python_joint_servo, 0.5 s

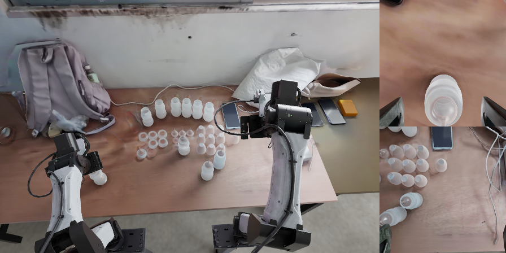R joints -13 76 99 -85 -5 -12, 267 -276 325, 48 -2 -88, 0 -100 2, 98. L joints 22 66 49 -47 0 0, 249 334 141, 40 17 -90, 38 -92 -1, 67. Camera -116 -43 933, 55 -2 -83, -5 -100 -1
right.servo_j([-0.232, 1.319, 1.723, -1.480, -0.090, -0.209])
right.gripper.move(0.098)
left.servo_j([0.387, 1.146, 0.857, -0.827, -0.006, 0.001])
left.gripper.move(0.067)

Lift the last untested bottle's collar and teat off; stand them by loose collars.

left.servo_j([0.396, 1.166, 0.775, -0.765, 0.002, 0.014])
left.gripper.move(0.063)
